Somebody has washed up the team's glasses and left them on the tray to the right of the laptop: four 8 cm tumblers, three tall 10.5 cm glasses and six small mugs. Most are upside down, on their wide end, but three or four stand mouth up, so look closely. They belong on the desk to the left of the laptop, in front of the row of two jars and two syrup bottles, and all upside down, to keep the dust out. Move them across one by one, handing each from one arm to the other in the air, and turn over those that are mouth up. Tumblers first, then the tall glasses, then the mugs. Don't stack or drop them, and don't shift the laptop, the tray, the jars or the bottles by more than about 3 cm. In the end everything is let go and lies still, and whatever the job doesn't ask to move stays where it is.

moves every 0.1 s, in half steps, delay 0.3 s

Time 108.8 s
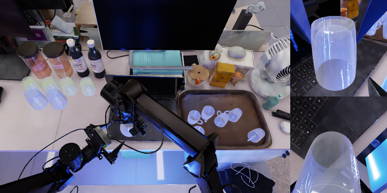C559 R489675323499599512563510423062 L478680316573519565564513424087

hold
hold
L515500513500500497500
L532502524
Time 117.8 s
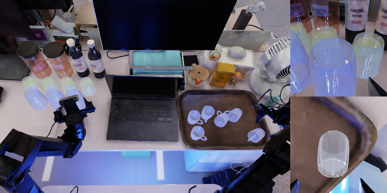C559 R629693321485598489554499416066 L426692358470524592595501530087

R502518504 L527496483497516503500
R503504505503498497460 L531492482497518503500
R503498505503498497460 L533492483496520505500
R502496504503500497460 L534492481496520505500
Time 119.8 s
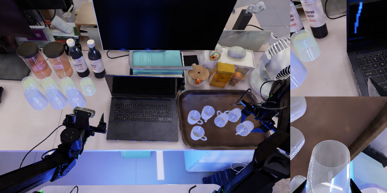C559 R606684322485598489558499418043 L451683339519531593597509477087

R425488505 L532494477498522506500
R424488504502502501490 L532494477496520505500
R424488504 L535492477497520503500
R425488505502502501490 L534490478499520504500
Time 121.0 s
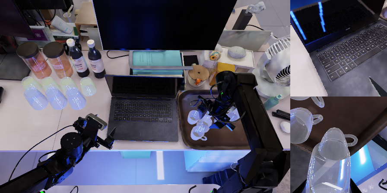C559 R562679324484598488561500421043 L467679326548536580583512445087

R424490504 L523492485499514502500
R425492505503502503490 L520492488500512500500
R424492507503502503490 L517492488502512501500
R422492506 L517490488502510501500
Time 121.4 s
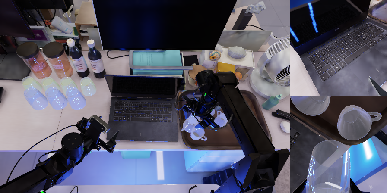C559 R548677323485598489562501421043 L471678323554538575578512438087

R424492504505504504490 L517490488500510500500
R422494503505502504490 L515492492500510500500
R424494504506502502490 L514494493500510500500
R421494504506502502490 L514492493502508501500
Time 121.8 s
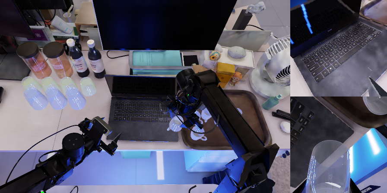C559 R533676324484598491563503422043 L473677321558538572574513434087

R424492504506504502490 L514492493502508501500
R424494504504504501490 L512492495500508500500
R425494503504504501490 L512492495500506500500
R431496502504502501490 L512492495500506500500
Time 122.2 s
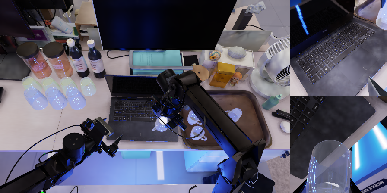C559 R519675323483598493563505423043 L475677320561539569571513431087

R438496503506502502490 L509492495
R448496503506504502490 L509492495500506500500
R452494504506504502490 L509492495503506500500
R461496506 L509494495503506500500
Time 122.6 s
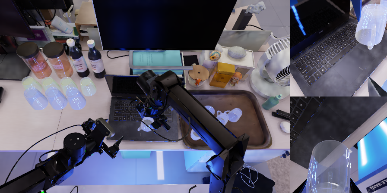C559 R505675323482598494564507423043 L476677318562540567569513429087

R468496504 L511492496501506498500
R475496502 L511492496500506500500
R477496502 L512492495500508500500
R480498502503500500490 L511494493500508500500
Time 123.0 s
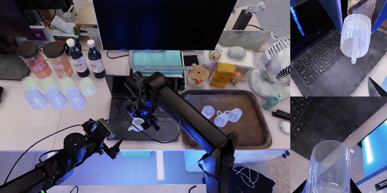C559 R496675323481598496563509423043 L477676318563540566568513427087

R483498502 L511496493500506500500
R484496500 L509494495500506500500
R483496502504502501490 L511492496501506498500
R485496503 L508492496
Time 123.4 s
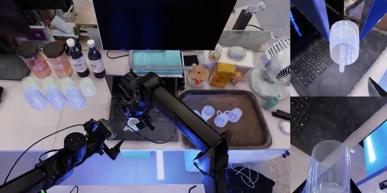C559 R492675323481598496563509423043 L478676317565541564565513425087

R483496504 L507494498
R488496505 L506494499
R495498503 L506494499
R497498503 L506494499
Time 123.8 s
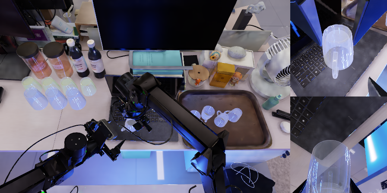C559 R490675323481598497564510423043 L479676316566541563564513424087

R497498503 L506494499
R497498503 L504494501
R497496503 L504494501
R497498503 L502496501
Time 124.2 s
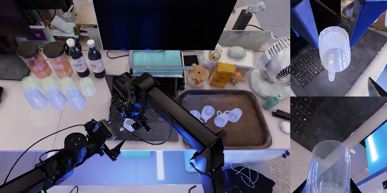C559 R489675323481598497563510423043 L479676316566541563564513424087

R497498503
R497498503
hold
hold
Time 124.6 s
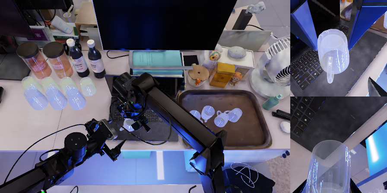C559 R489675323481598498563510423043 L479675316567540562563513424087

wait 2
L514508512504502493500
L528516526507502485500
L539522535511502481500
L542516540511502478500
L539506538507500485500
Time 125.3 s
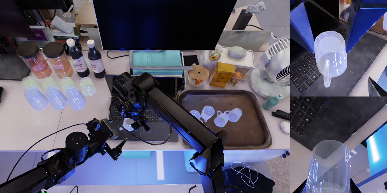C559 R488674323481598499563511423043 L481676317569538562563512423087

L534502531504500493500
L526498525
L517504517
L506504508500498497460
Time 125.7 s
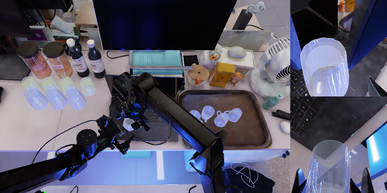C559 R488674323481598499563511423043 L489680324572529563563511423087

L500502503498498499460
L499500502498498499460
L497504500497498500460
L497504500498498499460
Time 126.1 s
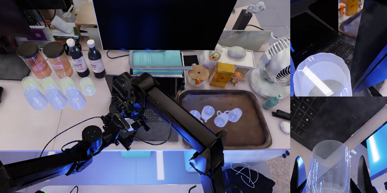C559 R488674323481598499563511423043 L492681327573527563563511423064

L497504500498498499460
L497502500498498499460
R500498500500500500523
R500498500500500500523
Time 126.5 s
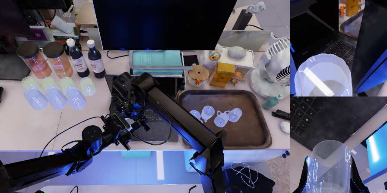C559 R488674323481598498563511423043 L492680327573527563563511423050

R501498498500500500519
R503500497
R504486498 L491494492
R507474498 L481490482
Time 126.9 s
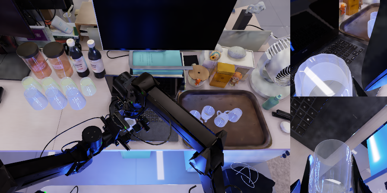C559 R488674324481598499563511423063 L492681327572528563563509423050

R517464498498502499500 L465486476
R527464499 L455488476502498501490
R541470503497506497500 L443494484500492500490
R555480509494510498500 L435500490500490500490
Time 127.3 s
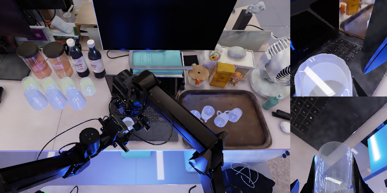C559 R488670324480598500563513423065 L489680325572528563564509423050

R564486511494514498500 L429504501500486500490
R566490508494514498500 L430506506498486499490
R566498508494514498500 L430508512498484499490
R566504508494514498500 L430508512498484499490
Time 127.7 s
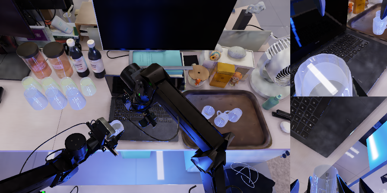C559 R496665325481598499558510419065 L478679322568527568568509428050

R564506511494514501500 L433508515498484499490
R562506513496512502500 L432510516498484499490
R561508511497512500500 L433510517498484499490
R562508513497514500500 L433510517500484497490
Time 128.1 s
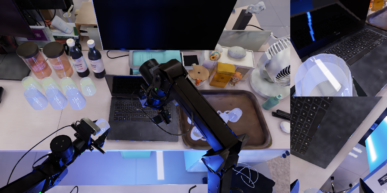C559 R509665328483598497548506413065 L463680325559527576577508437050

R562510513497514500500 L435508516500484497490
R561510511497514500500 L433506517500482497490
R561512511497514500500 L435502519501482498490
R561512511499514502500 L433504517501484498490
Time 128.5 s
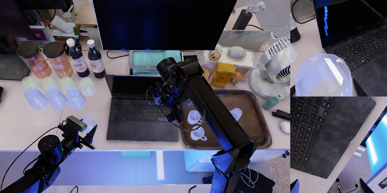C559 R521667330483598497539504408065 L449683328549528582585506447050

R562512510499512502500 L433504517500484497490
R561512511499512502500 L433504517500484497490
R559512510497514500500 L433504517501484498490
R560514509497514500500 L433502517501482498490
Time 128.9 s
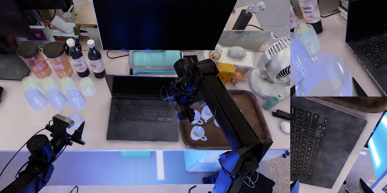C559 R533670333483598497529502404065 L436685332538528588591504460050

R560514509499514502500 L435500519503482500490
R560514509499514502500 L434500520502484501490
R560514509499514502500 L432498519503484500490
R560514509499514502500 L431498518503484500490
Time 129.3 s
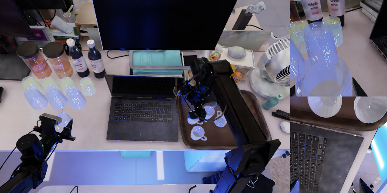C559 R545673335483598497519500402065 L422687335526530592596502473050

R560514509497514500500 L431500518502484501490
R560516509497512500500 L432500519500484500490
R560520509497512500500 L432500519500484500490
R563520508498514499500 L431502518502484501490
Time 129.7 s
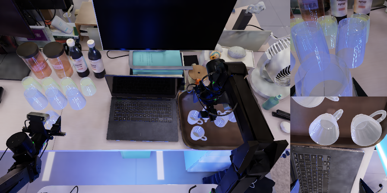C559 R558675337483598498508500400065 L408689338513531594599501486050

R562520507497514500500 L429504516503484500490
R562520507497514500500 L430504515503484500490
R562520507497514500500 L432502516503484500490
R562518510500514500500 L432504516502484501490
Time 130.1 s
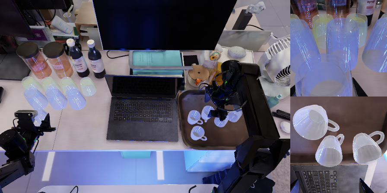C559 R570678339483598499497499400065 L394691341501532595600500499050

R563518508500514500500 L429510516502484501490
R563518508500514500500 L428514515502482501490
R563518508500514500500 L430520515502482501490
R562518510500514500500 L433524515503484500490
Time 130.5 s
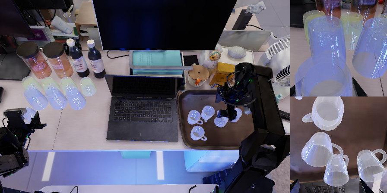C559 R582682340483598500486497401065 L381693344491533594599499510050

R559518507500512500500 L447534511503488500490
R553516505498512499500 L460538508502490501490
R546514504498510499500 L478536505503494503490
R539512504500508500500 L489530504
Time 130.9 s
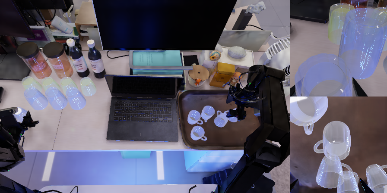C559 R594685342483599502476497403065 L368699347481534592598498521050

R534512503500508500500 L496520502
R530510502500506500500 L497510500
R524508502500506500500 L499502502503502503519
R522506502 L500500500502502501519
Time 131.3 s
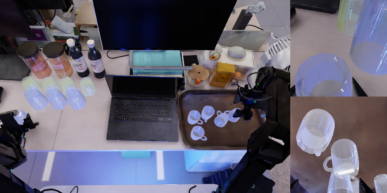C559 R602688343483599503469497405065 L365708347477534591597498525050

R517506501500504500500 L500502500500502500516
R516506500 L501504498
R516504500499504502500 L506496487
R514506499 L508486475
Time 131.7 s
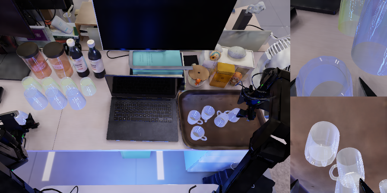C559 R607689344484599504465498406065 L364708348477532592597499525066

R510506498497504500500 L508478468
R507504498 L510478469
R507502498 L510484472
R507502498 L508492481
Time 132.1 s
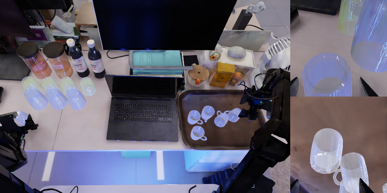C559 R610690344484599504463498407065 L365706345477532592597498525068

R507502495 L507496482
R507504495 L507496485
R505504497499502502500 L507494485
R505502497 L507494485
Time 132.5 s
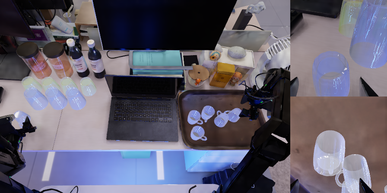C559 R611691345484599505463498407065 L366702340477531592597498525068

R504502495 L504494485
R503502497 L506496487
R503502497 L506500489
L505502494
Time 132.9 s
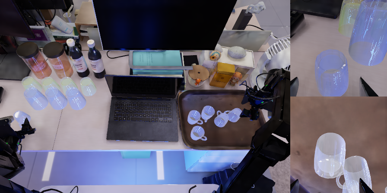C559 R612691345484599505462498408065 L367700338477531592597498525068

R501502496 L503502497
L503504497
L503504497
L503504497
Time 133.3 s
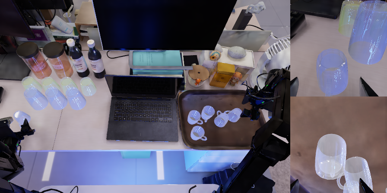C559 R612691345484599505462498408065 L367699337477531592597498525068

L503504500
L501502498
hold
hold
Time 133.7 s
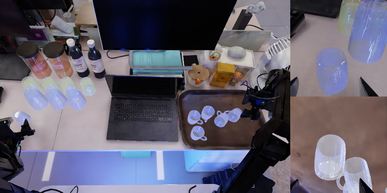C559 R612691344484599504461498408065 L367699336478532592597498524068

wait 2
R495516503 L511496499499502502500
R491532508 L523492498499504502500
R491538511 L534490497499508502500
R493538512 L538492495499510502500
R495530509 L544490495499512502520
R496522507 L551490495499514502520
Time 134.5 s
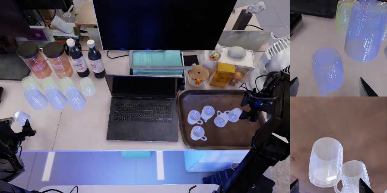C559 R611695344483599503462496408065 L370698336479532592598499522068

R499510507501502498460 L555490496499514502511
R499504504501502498460 L556492495499514502500
R499500504501502498460 L554492495499514502500
R500500503501502498460 L554492495497514503500
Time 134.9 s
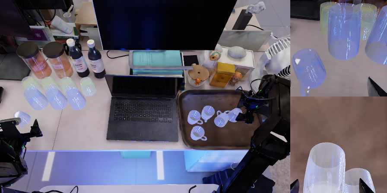C559 R611700344483599503462497407058 L379696335486532594599500514087

R500490503501502498460 L554494495497516503500
R500478503501502498460 L552494494497514500500
R499458502 L554496495497514500500
R496444502501498498490 L554496495499514502500
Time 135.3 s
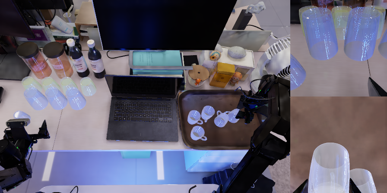C559 R611700345483599504462497408043 L389693334495532595600502504087

R487432503501494498490 L552496494497514503500
R480424502503492497490 L550494493497514503500
R464430499503488497490 L549496494496512502500
R454438496503484497490 L550498493497512500500
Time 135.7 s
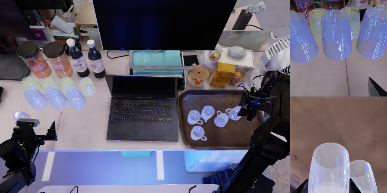C559 R611694346484599504462498408043 L400691333505532595600503493087

R443448494503480497490 L550498493497512500500
R435458490503480497490 L550496493499514502500
R431468489504480498490 L549494494497512503500
R429476488503480500490 L549496494497512503500
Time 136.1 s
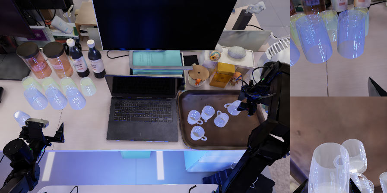C559 R604683346485599504469499405043 L410689331514532594598505483087

R429480488501482498490 L549494494496512502500
R426482488503482500490 L549492494499514502500
R428486487503482500490 L548490493499514502500
R431488489503482500490 L548490493499512502500
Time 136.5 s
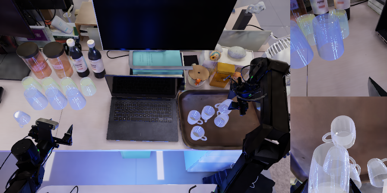C559 R590678344484599503482500402043 L421688330524533591596506473087

R430488491503482500490 L549488494499512502500
R428488490503484500490 L549488494499512502500
R426490488504484501490 L549486494499512502500
R429490488504484501490 L548488493499512502500
